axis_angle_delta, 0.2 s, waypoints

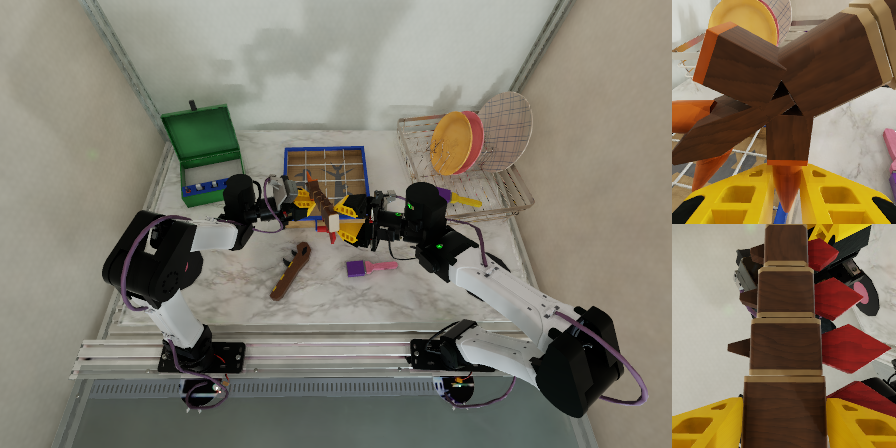R 241 -25 272, 29 94 -20, -45 -5 -89, 41. L 354 46 165, 29 -95 -12, -96 -28 -6, 12. Camera -116 -2 854, 51 -2 -86, -1 -100 2

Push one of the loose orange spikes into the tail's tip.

right position: -0.7 -0.6 -2.7; rotation: -0.44 0.88 -0.16 7.0; gripper: 0.0
left position: 0.1 -0.1 2.6; rotation: -0.29 -0.95 -0.13 6.7; gripper: 0.0
